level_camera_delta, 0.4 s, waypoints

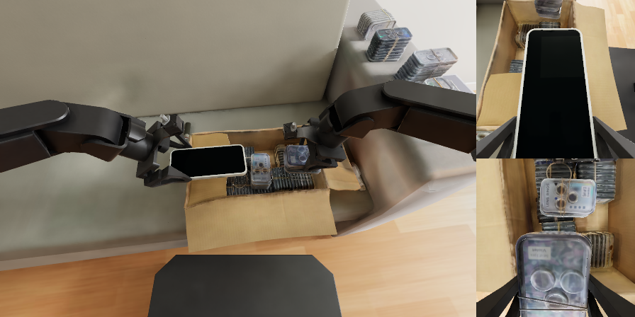R 168 454 268, -28 96 -2, -3 1 100, 59. L -114 407 230, 68 73 7, 10 0 -99, 79. Base. Camera 644, 0 86 51, 100 0 0

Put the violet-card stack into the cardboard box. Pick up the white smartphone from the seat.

R496510498500494500460 L500500501500500500459 B500500500
